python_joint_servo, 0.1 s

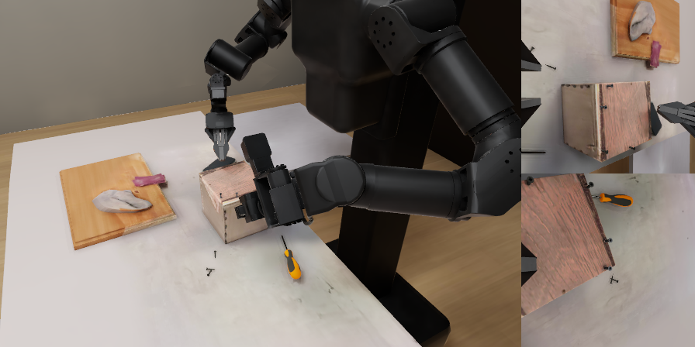R joints 34 -54 3 -143 -10 42 37, 241 -162 200, 24 60 -76, 93 -37 0, 0. L joints 4 54 -18 -124 9 23 -62, 302 135 227, -2 -74 -67, -100 3 0, 25. Camera 597 752 749, -39 -75 -53, -89 47 0
right.servo_j([0.594, -0.944, 0.048, -2.503, -0.181, 0.729, 0.637])
right.gripper.move(0.000)
left.servo_j([0.065, 0.948, -0.318, -2.160, 0.161, 0.402, -1.089])
left.gripper.move(0.025)

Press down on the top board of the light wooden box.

right.servo_j([0.586, -0.941, 0.068, -2.500, -0.172, 0.730, 0.634])
left.servo_j([0.071, 0.946, -0.328, -2.181, 0.152, 0.418, -1.077])
left.gripper.move(0.024)
